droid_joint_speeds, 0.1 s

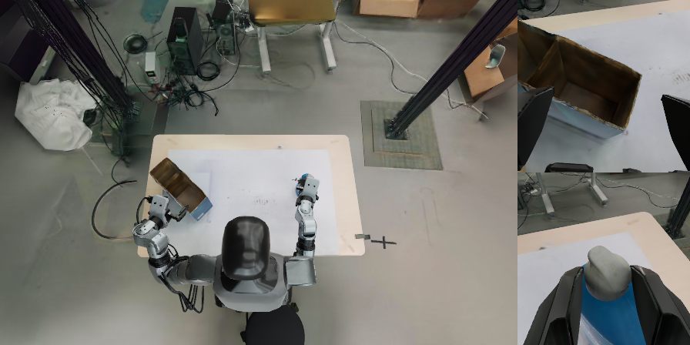R joints -24 -7 -13 -33 22 64 -21, 347 -218 199, 89 -24 -39, -26 -96 -1, 32. L joints -6 48 54 -42 1 85 -84, 222 278 257, 75 -33 -57, -36 -93 6, 82. Camera -17 -9 1191, 37 0 -93, 3 -100 2

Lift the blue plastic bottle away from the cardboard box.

[0.04, 0.11, -0.12, -0.07, -0.04, 0.02, -0.16, 1.00, 0.00, 0.00, 0.00, 0.00, 0.00, 0.00, 0.00, 0.00]
